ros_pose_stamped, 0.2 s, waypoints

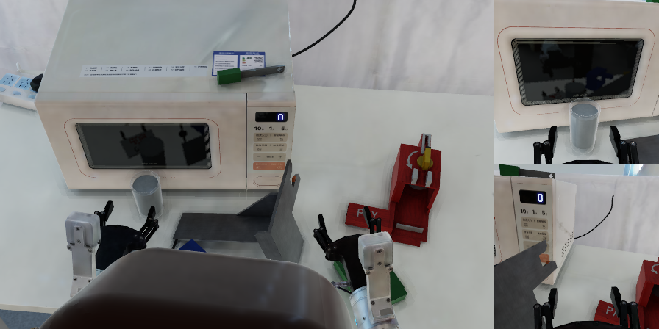R 517 -145 116, 97 22 -2, 22 -97 8, 71. L 516 229 96, 99 -10 -10, -10 -100 2, 71. Camera -46 -22 939, 63 5 -78, 8 -100 0
right_pose: {position: {x: 0.5169, y: -0.1449, z: 0.1158}, orientation: {x: -0.707, y: -0.109, z: -0.697, w: 0.051}}
right_gripper: {position: 0.0706}
left_pose: {position: {x: 0.5159, y: 0.2292, z: 0.0964}, orientation: {x: 0.741, y: -0.028, z: 0.670, w: 0.041}}
left_gripper: {position: 0.0706}

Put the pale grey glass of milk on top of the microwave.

left_pose: {position: {x: 0.5205, y: 0.2254, z: 0.0850}, orientation: {x: 0.750, y: -0.028, z: 0.661, w: 0.034}}
